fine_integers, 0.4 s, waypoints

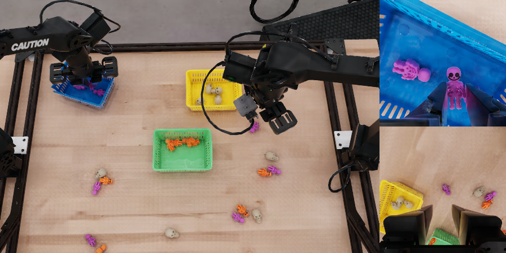R 110 -203 138, 7 -1 -100, -89 -45 -6, 29. L 239 258 34, -1 0 -100, 12 -99 0, 11. Camera -271 -28 1006, 36 0 -93, -2 -100 -1
10978,-20292,13772,-26514,16263,-1091,2930,23876,25850,3432,31340,1808,-129,1095

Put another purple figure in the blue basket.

10972,-20292,13773,-26518,16281,-1092,3042,23988,25756,3514,31356,1820,-2,3016
